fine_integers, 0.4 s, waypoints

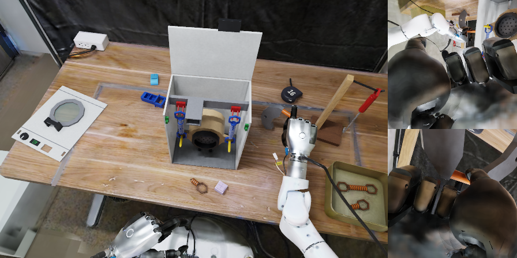R 618 -260 136, 92 9 -39, -40 29 -87, 12, tips 7 -146 239, 7 -165 238, 13 -140 144, 30 -147 140, 45 -146 123. L 178 29 172, 25 -85 -46, 87 -2 50, 36, tips -42 136 239, -41 180 239, -17 145 148, 0 152 138, 18 158 127. Camera 38 -11 887, 54 7 -84, 14 -99 0
61791,-25987,13603,-12652,16119,-7326,1184,743,-14629,23887,673,-16510,23801,1276,-13981,14416,2954,-14711,13959,4515,-14626,12251,17789,2927,17239,16810,12238,-4240,3559,-4161,13595,23939,-4123,18024,23893,-1664,14476,14846,-32,15168,13772,1828,15784,12743

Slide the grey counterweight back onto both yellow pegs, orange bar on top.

61515,-25994,15682,-12684,16123,-7311,0,743,-14629,23887,673,-16510,23801,1276,-13981,14416,2956,-14708,13962,4514,-14626,12251,17800,2930,17257,16797,12243,-4244,3836,-4158,13609,23936,-4112,17995,23885,-1664,14476,14845,-32,15168,13772,1828,15784,12742
